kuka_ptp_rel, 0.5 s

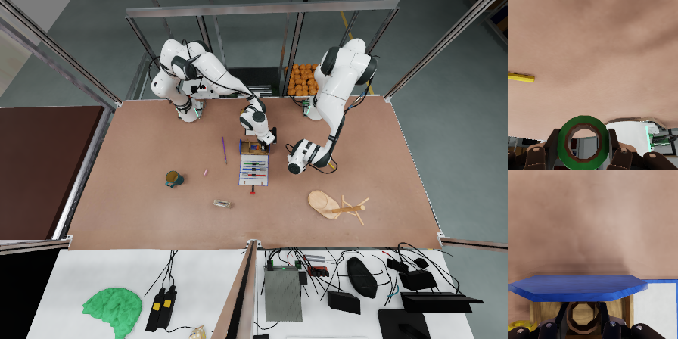R joints 68 40 -7 -99 14 146 -37, 325 92 28, 0 14 -99, 100 -4 0, 35. L joints -24 33 -3 -105 10 83 5, 371 395 110, -66 48 -58, -59 -81 0, 50. Camera 859 38 1039, -33 -2 -94, 0 100 -2

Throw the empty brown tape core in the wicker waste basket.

R: PTP_REL {A1 2.22, A2 -7.66, A3 -0.74, A4 -5.09, A5 -0.48, A6 -2.41, A7 2.77}
R: GRIP(0.0)
L: PTP_REL {A1 0.01, A2 0.13, A3 0.01, A4 0.26, A5 -0.38, A6 -0.11, A7 -0.07}
L: GRIP(10.2)
